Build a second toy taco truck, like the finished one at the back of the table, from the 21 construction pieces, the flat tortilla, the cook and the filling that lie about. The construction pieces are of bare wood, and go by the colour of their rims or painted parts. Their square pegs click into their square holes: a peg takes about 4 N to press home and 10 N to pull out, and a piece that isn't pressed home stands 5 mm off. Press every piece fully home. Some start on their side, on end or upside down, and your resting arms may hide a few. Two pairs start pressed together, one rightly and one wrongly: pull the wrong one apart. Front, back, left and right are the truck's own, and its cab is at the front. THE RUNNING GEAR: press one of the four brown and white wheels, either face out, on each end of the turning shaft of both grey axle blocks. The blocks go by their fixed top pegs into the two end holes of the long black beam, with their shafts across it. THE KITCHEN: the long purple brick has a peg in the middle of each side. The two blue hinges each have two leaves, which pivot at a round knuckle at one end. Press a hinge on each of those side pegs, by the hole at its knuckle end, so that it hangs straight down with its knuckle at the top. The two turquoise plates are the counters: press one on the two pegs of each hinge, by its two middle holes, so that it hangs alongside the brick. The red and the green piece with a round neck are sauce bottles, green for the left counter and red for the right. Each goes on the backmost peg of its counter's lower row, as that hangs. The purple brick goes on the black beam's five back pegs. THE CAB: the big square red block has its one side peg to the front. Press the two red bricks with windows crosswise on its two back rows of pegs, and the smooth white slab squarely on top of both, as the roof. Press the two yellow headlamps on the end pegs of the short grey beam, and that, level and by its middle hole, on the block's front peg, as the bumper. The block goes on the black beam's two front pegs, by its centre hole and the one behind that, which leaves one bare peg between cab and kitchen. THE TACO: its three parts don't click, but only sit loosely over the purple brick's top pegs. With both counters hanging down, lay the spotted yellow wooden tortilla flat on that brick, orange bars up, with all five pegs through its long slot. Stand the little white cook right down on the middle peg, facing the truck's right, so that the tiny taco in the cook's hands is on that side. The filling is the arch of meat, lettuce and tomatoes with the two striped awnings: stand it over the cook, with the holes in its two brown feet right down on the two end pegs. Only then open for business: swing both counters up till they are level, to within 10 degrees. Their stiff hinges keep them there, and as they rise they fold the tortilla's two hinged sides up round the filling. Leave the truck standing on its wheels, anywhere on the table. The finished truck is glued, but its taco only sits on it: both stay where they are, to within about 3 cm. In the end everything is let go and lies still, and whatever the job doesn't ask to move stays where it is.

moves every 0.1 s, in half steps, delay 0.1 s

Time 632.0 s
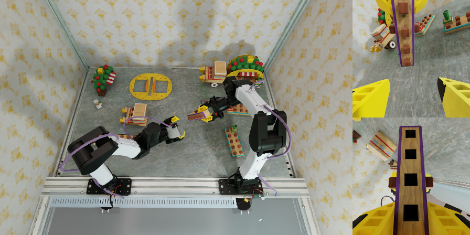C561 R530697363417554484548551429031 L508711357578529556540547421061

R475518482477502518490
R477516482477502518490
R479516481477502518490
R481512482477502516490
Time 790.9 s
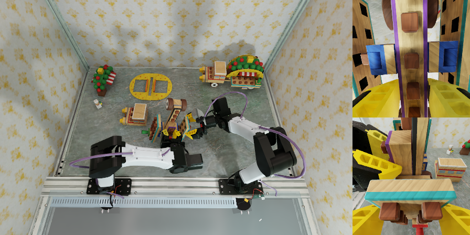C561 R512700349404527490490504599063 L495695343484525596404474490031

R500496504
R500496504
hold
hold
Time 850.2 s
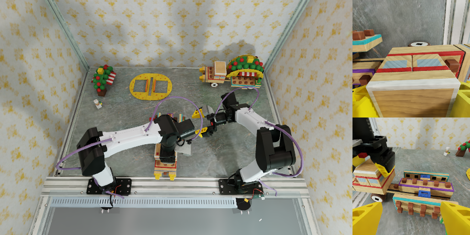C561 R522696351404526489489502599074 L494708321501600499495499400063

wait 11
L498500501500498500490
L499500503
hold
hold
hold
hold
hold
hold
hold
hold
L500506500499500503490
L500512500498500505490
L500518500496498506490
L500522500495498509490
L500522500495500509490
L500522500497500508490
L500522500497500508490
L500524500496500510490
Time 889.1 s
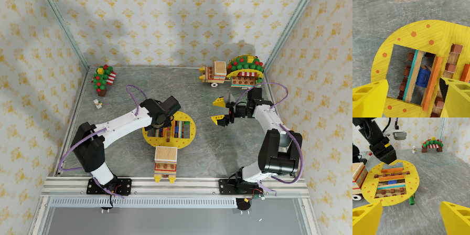C561 R544689365405526520521503598074 L478706358491593536596499527066

L429450537509456485500
L440452532510464487500
L431452536510460487486
L431450538511458485486
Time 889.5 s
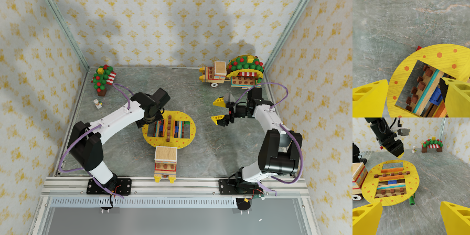C561 R544689365405526520521503598074 L469705362487594531589497545063

L442450533512464486492
L434448539512460486500
L431450538512458486500
L442452533512464488500
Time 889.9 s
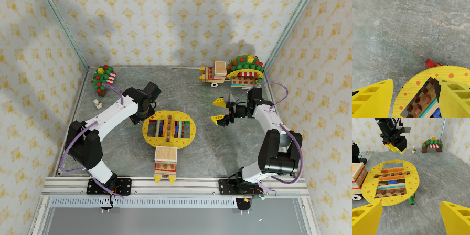C561 R544689365405526520521503598074 L460705366486595527579494560052

L433458537511460489500
L431462538508458488500
L442464533509464490500
L433472537506460493500
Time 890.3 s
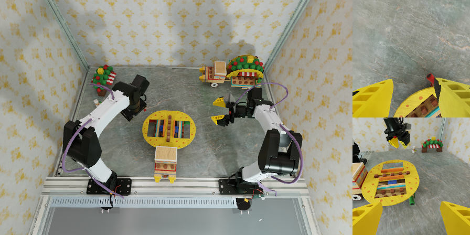C561 R544689365405526520521503598074 L451702371487596525566490575052

L431480536503458492500
L444478532504466494500
L431478536504460494500
L431478536503458492500
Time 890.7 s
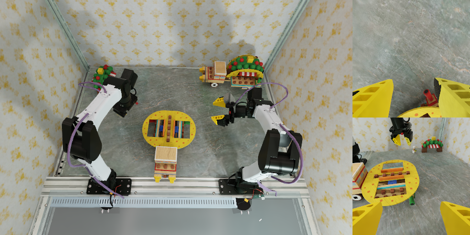C561 R544689365405526520521503598074 L442703376486597521550489586052

L442478531504464494500
L431482531502460495500
L429482532501458493500
L441480529502464495500
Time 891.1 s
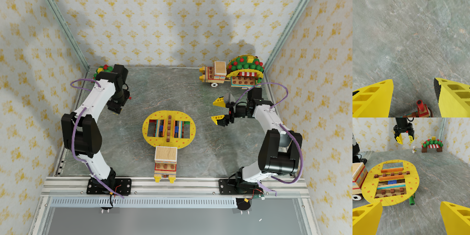C561 R544689365405526520521503598074 L433703381487598517533489594052

L430484530502460495500
L430486530500458494500
L442484527502464495500
L431488527500460496500
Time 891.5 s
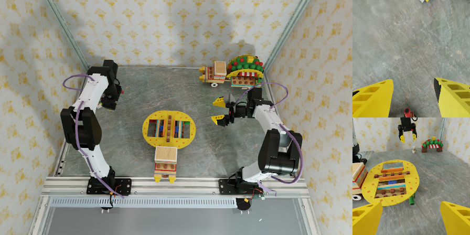C561 R544689365405526520521503598074 L424704387489599513515489598052

L428490526498456494500
L438486524500464496500
L430494523498460496500
L428496520498456494500
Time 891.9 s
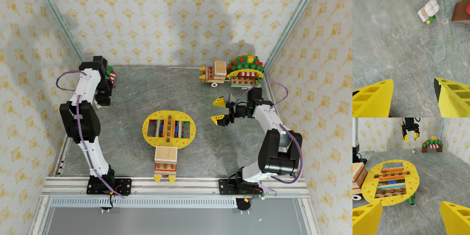C561 R544689365405526520521503598074 L415706392491599509496491599052

L441490520498464496500
L434498519498460494500
L432502518495456493500
L443498515497464497500
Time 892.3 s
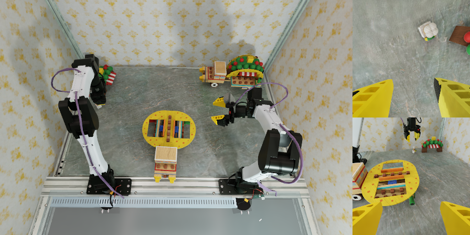C561 R544689365405526520521503598074 L406709397494600506478493597052

L436510514494460496500
L440514508493458494500
L446508510496462495500
L452516501494464496500
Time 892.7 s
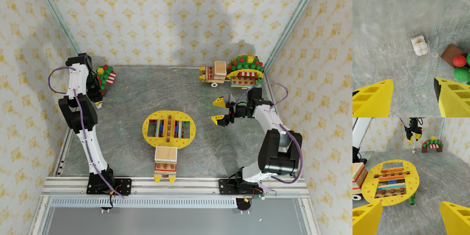C561 R544689365405526520521503598074 L398713402497600504460496592052

L465516495494468496500
L471516497497470497500
L473514498497472497500
L471508499497476499500
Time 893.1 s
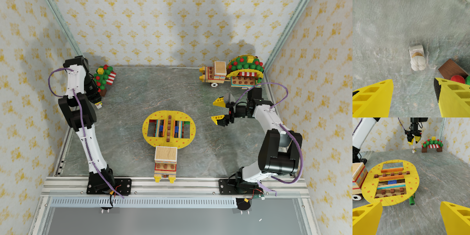C561 R544689365405526520521503598074 L394718403501600500448500586052

L474504500501482502500
L479502496501486502500
L481502497502490504500
L481506497502492504500
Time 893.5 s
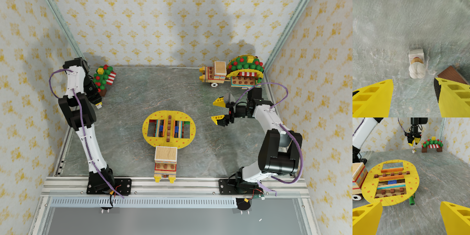C561 R544689365405526520521503598074 L394721403502600498443503582052

L478506500504494505500
L479500502505494507500
L478492505507494506500
L477484508507494506500
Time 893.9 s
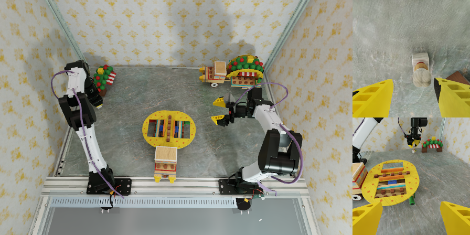C561 R544689365405526520521503598074 L394725402503600497443505582052

L478482505507494506500
L478482505507494506500
L478482505507494506500
L480482504505494507500
L486484504504496505500
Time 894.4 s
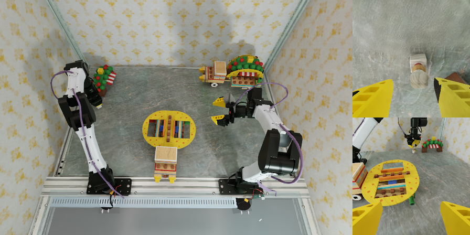C561 R544689365405526520521503598074 L393725402503600498441504581052

L493484503504498505500
L495484504504500505500
L495484504504500505500
L495484504
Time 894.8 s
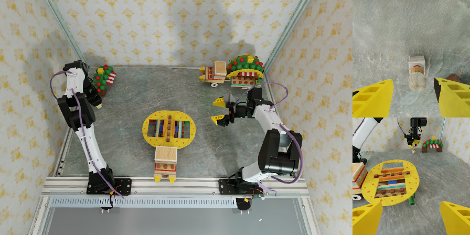C561 R544689365405526520521503598074 L392725403503600498440503580052

L495484504
L497484503
L498488501
L500492500
hold
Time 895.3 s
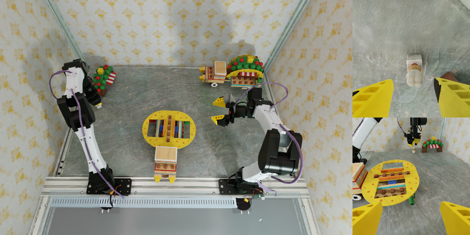C561 R544689365405526520521503598074 L391723403501600500440501580052

L502504499
L502506499
L502506499
L502506499
L502504499
L502504499
L502504499
L502504499
L502504499
L503524501
L503540503
L503552503499502498500
L503552501
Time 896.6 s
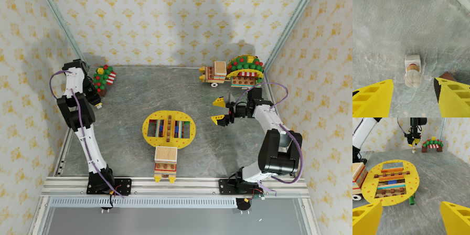C561 R544689365405526520521503598074 L391724403500600500440500580052

L502546504
L503542503
L504542500
L503542497
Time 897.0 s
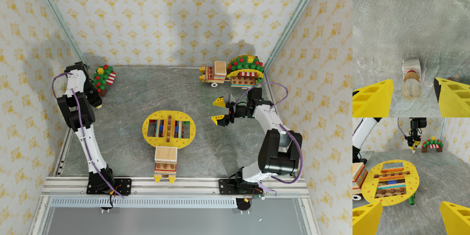C561 R544689365405526520521503598074 L391728404500600501440499580052

L503538497
L503538497
L505540496
L504536494
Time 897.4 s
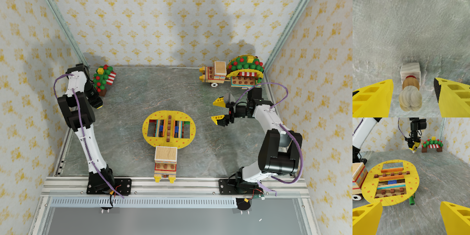C561 R544689365405526520521503598074 L391731404500600502440499580052

L506532493495502498500
L506528493495502498500
L505526491495502498500
L505526491494502496500
